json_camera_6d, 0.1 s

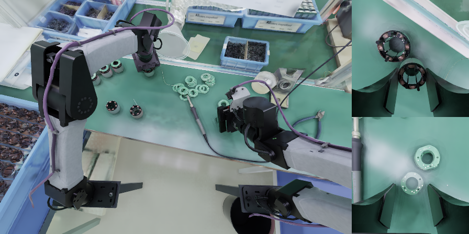R 192 -1 575, -25 -43 87, 94 -32 11, 57. L -127 -223 666, -18 -14 97, 94 -32 13, 46. Camera 556, -2 -39 -92
{"right": {"position": [0.192, -0.001, 0.575], "rotation": [-0.232, -0.844, -0.484, 0.941, -0.322, 0.110], "gripper": 0.057}, "left": {"position": [-0.127, -0.223, 0.666], "rotation": [-0.290, -0.939, -0.185, 0.940, -0.316, 0.127], "gripper": 0.046}}

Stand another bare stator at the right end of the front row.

{"right": {"position": [0.190, -0.005, 0.579], "rotation": [-0.216, -0.834, -0.508, 0.944, -0.312, 0.111], "gripper": 0.056}, "left": {"position": [-0.127, -0.224, 0.667], "rotation": [-0.291, -0.939, -0.186, 0.940, -0.316, 0.126], "gripper": 0.001}}
